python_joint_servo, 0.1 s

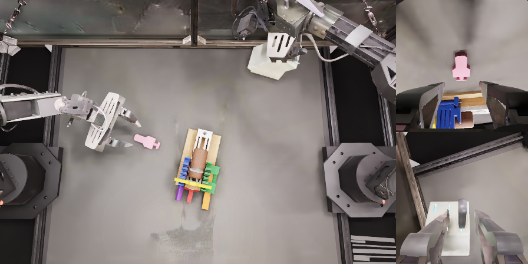R joints -47 26 -13 -16 102 -25, 320 -264 155, -13 -47 -87, -95 31 -3, 34. L joints 37 -5 52 -43 30 -87, 121 170 63, -16 -49 -86, 93 -36 3, 49. Camera -3 0 769, 18 -2 -98, 0 -100 2
right.servo_j([-0.818, 0.454, -0.230, -0.279, 1.786, -0.439])
right.gripper.move(0.034)
left.servo_j([0.641, -0.088, 0.911, -0.755, 0.516, -1.513])
left.gripper.move(0.049)

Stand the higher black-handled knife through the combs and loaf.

left.servo_j([0.662, -0.064, 0.910, -0.743, 0.519, -1.513])
